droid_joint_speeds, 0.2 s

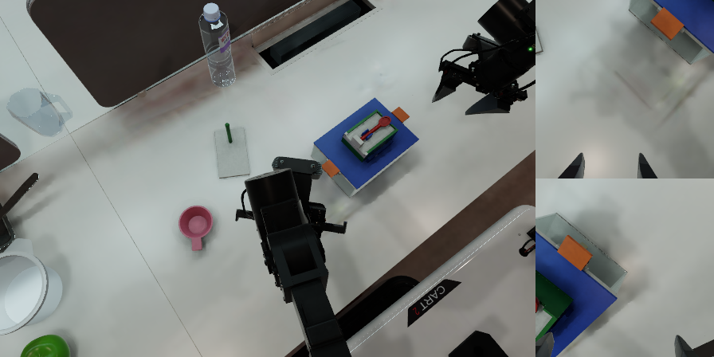R joints 5 91 87 -73 -9 56, 323 -242 167, 15 17 -97, -74 -64 -23, 75. L joints -19 83 73 -51 14 22, 325 152 168, 32 -39 -87, -70 -71 6, 32. Camera 206 291 772, 30 -21 -93, -57 -82 0

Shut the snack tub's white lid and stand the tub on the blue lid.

[-0.01, 0.00, -0.01, 0.01, -0.01, -0.02, 0.16, 0.00, 0.00, -0.01, 0.01, 0.00, 0.00, 0.65]
